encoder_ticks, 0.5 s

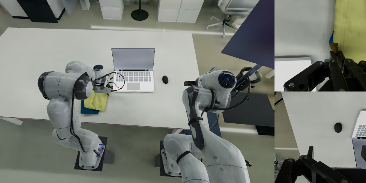R joints -4 -62 -7 -159 -4 126 -9, 352 -364 404, 48 -2 -88, -1 100 -3, 88. L joints -11 16 6 -142 -5 158 -3, 470 271 32, -1 -1 -100, -3 100 -1, 10. Camera -126 -42 1129, 49 3 -87, 7 -100 0
2006,1341,1972,233,2007,3486,1946,88,1928,2231,2112,429,1993,3846,2012,10

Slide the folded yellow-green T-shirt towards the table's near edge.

2006,1341,1972,233,2007,3486,1946,88,1917,2216,2121,416,2009,3849,1991,0
